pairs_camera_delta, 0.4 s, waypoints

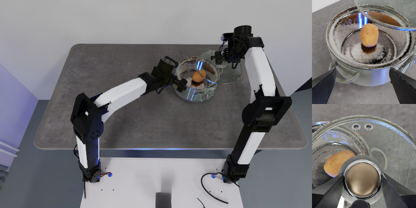R 322 -214 842, -7 -4 100, 99 -10 7, 45. L 103 -124 818, 54 -20 82, 74 57 -35, 71. Camera 834, 1 -53 -85

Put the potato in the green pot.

R: position x=-54 y=-4 z=+6 rotation rx=-0.1 ry=-0.9 rz=-2.0 grip=-45 | L: position x=-23 y=+6 z=-13 rotation rx=+0.3 ry=-0.5 rz=-1.2 grip=+1
